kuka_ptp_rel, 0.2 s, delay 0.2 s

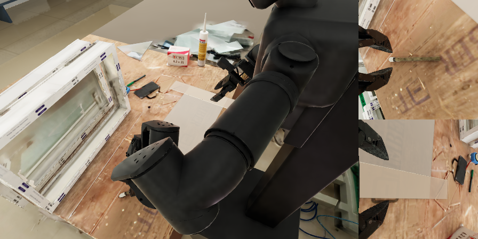R joints 46 -28 0 -143 -40 48 -24, 250 -216 18, 59 11 -80, 11 -99 -5, 94. L joints 84 103 38 -126 -42 33 -58, 348 413 41, 26 32 -91, -78 63 0, 39. Camera 43 618 781, 29 -60 -75, -90 -43 0

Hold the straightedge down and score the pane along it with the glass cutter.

R: PTP_REL {A1 -5.74, A2 -6.16, A3 -0.14, A4 2.77, A5 -2.68, A6 3.46, A7 7.49}
R: GRIP(94.4)
L: GRIP(37.5)
